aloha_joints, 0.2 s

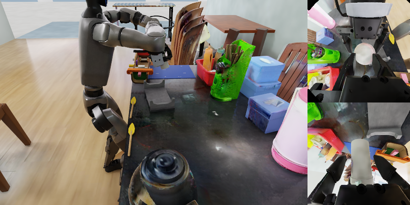R joints -82 -63 60 -32 -88 -64 28, 281 -53 178, 51 30 -80, -81 46 -35, 65. L joints -98 51 -91 7 -46 -5 -50, 277 -32 213, -10 -73 -68, -82 45 -35, 34. Camera -124 -886 519, 33 78 -54, 92 -39 0
[-1.714, 0.887, -1.581, 0.127, -0.805, -0.089, -0.865, 0.41, -1.430, -1.105, 1.053, -0.560, -1.538, -1.122, 0.484, 0.80]

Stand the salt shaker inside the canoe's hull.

[-1.713, 0.888, -1.577, 0.130, -0.806, -0.100, -0.867, 0.00, -1.451, -1.102, 1.041, -0.566, -1.536, -1.125, 0.489, 0.82]
